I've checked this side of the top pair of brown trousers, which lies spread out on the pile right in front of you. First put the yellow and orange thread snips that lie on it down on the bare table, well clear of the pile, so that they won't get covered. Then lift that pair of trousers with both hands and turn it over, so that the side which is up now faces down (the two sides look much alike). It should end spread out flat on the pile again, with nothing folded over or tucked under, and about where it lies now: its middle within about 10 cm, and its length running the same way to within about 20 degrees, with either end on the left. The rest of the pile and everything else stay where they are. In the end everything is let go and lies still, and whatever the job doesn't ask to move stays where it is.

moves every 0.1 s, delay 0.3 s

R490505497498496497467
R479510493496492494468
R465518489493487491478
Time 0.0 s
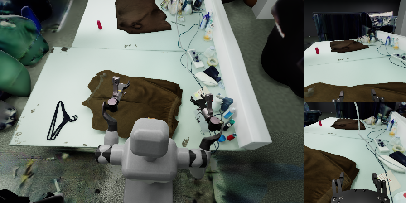C561 R586753408478527594597502522071e579777283 L451750440517525596599501483071e435779312

R456522486492484489494
R453525484491483488500
R453525484491483487500
R453524484491482487500
R452524484491482487500
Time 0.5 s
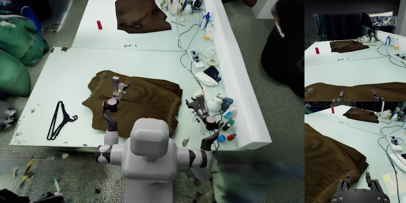C561 R569761403464541584590491543039e588773280 L451750440517525596599501483071e435779312

R453522485491482487500
R452522485491482488500
R454521485492482488500
R454522485492482488500
R454521486492482487500
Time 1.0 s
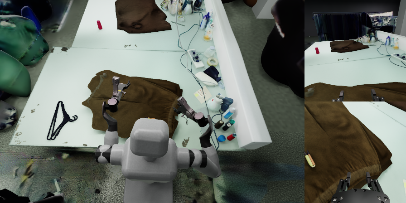C561 R548772395453561564571483568039e600766285 L451750440517525596599501483071e435779312

R454521487492482487500
R455520487493482487500
R455520487493483488500
R459517489493485489500
R465514491494487490500
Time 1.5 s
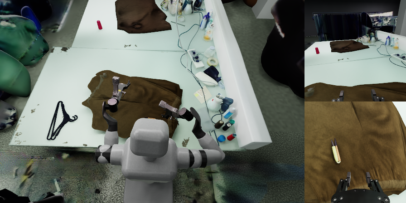C561 R525785387452579538543483589039e606760306 L451750440517525596599501483071e435779312

R475510495496490493500
R481508496497492495500
R488505498498495497500
R492502499499497498500e498490513
R497501500e501491508
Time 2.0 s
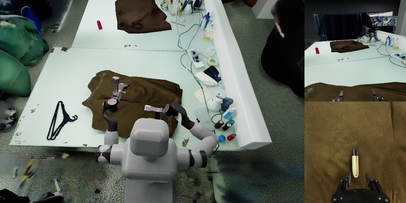C561 R508793381459589519519488597039e599754328 L451750440517525596599501483071e435779312

R501500502
hold
hold
hold
hold
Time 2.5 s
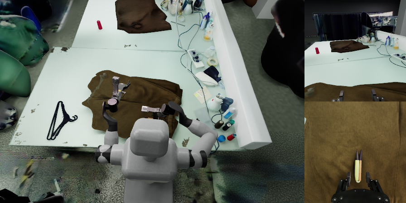C561 R505794380461591516515489598039e598752332 L451750440517525596599501483071e435779312

hold
hold
hold
R495509502
R492517504500498500500
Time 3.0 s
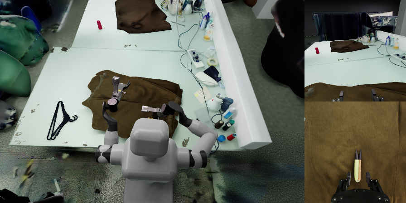C561 R506794380461591516515489598039e597752332 L451750440517525596599501483071e435779312

R491519503
R493515503
R494512502501499500500
R496507501
R497506500
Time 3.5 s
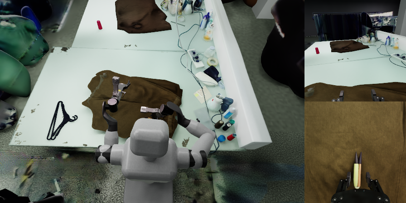C561 R503799382461591515513489598039e595754332 L451750440517525596599501483071e435779312

R497506501e499499502
R497507501e499499502
R498506502
R497506502
R497506501
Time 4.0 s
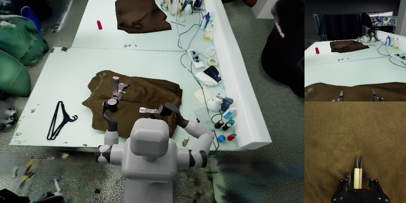C561 R501803382461591516513489599039e593756332 L451750440517525596599501483071e435779312

R499505500500499500461
R500504499500499499461
R502503500500500499473
R501502500500500499483
R501502500500500500483
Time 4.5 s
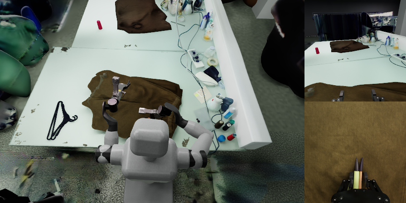C561 R500805383460590516512488599022e593756332 L451750440517525596599501483071e435779312

R501502500500500500483
R501502500
hold
hold
hold
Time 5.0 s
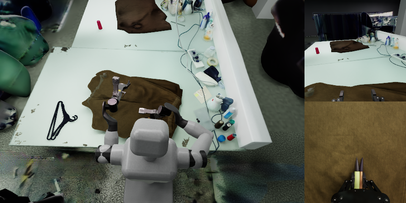C561 R500805383460590516512488599017e593756332 L451750440517525596599501483071e435779312

R501490500
R501479500
R510466503501504501490
R518460505502507502490
R536473509502515503490
R547489510502522505490
R553503502500526506490e492545433
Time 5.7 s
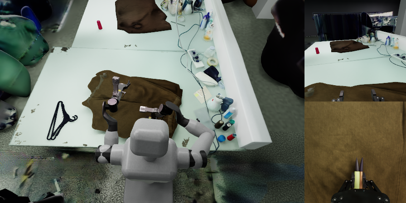C561 R504795383461590517517489598017e594756329 L451750440517525596599501483071e435779312

R554504501500526507490
R557503504500525506490
R557502506500525506490
R557502506501525506490
R557502506502525506490
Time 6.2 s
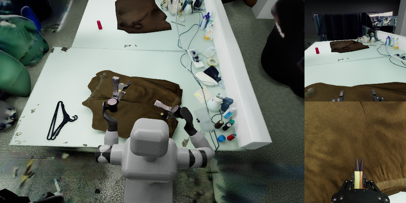C561 R529794389464587535552487585017e594768308 L451750440517525596599501483071e435779312

R558502507502525506490
R558502508502525506490
R558504509502525506490
R558505509502525506490
R554513508502522505490
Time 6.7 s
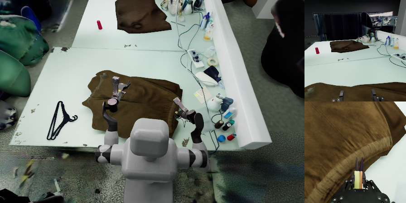C561 R558795393476583551583491554017e586775291 L451750440517525596599501483071e435779312

R549521507502520505490
R542531506502518505490
R538536506502517505490
R524531505502511504490e479503504
R514523503501505502490e492501502
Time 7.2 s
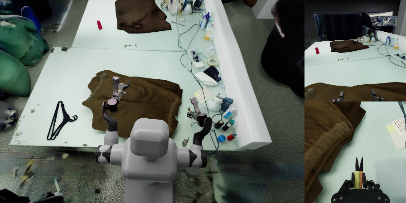C561 R586803397492580560598497518017e572779288 L451750440517525596599501483071e435779312

R507515501
R502511501
R500505502
R500502502
R500499502501500500518
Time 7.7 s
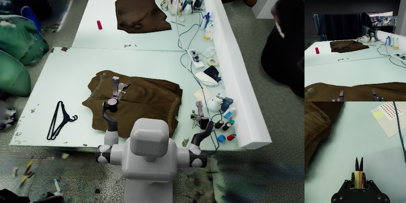C561 R595816398497579561600500505017e563781289 L451750440517525596599501483071e435779312

R500498502501500500518
R500497502501500500516
R500497502501500500505
R500497502
R500497502
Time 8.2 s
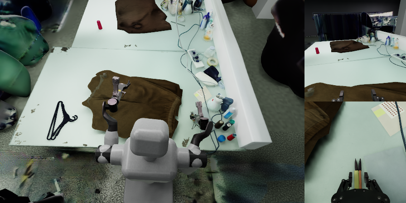C561 R595818398497579561600500505032e562781289 L451750440517525596599501483071e435779312

R500498502
R500498501
hold
hold
hold
hold
